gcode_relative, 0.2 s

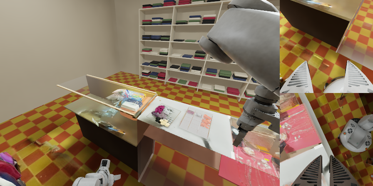R 418 -450 129, 0 0 -100, -57 82 0, 24. L 438 223 -248, 49 0 -87, -2 -100 -1, 119. Base. Head 0 30. Camera 55 23 610, 87 0 -49, 0 -100 0

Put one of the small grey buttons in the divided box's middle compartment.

T1 G91 G1 X0.0 Y0.0 Z0.0 A0.0 B0.0 C0.0 S23.1
M100 (base) 9.6 -2.4 0.8
